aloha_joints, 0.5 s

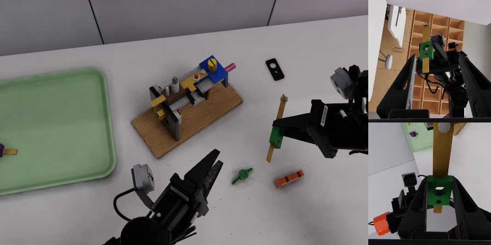R joints 13 89 -76 31 44 56, 295 -149 227, 35 77 -53, -26 -47 -84, 26. L joints -60 101 -36 -69 17 -100, 253 -34 224, 71 -70 2, 13 16 98, 47. Camera 71 47 912, 36 -5 -93, -14 -99 0
[-1.046, 1.763, -0.637, -1.197, 0.295, -1.741, 0.51, 0.229, 1.559, -1.327, 0.541, 0.768, 0.984, 0.28]

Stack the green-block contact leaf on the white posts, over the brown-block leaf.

[-1.171, 1.940, -0.776, -1.307, 0.475, -1.905, 0.51, 0.230, 1.549, -1.324, 0.535, 0.755, 0.986, 0.00]
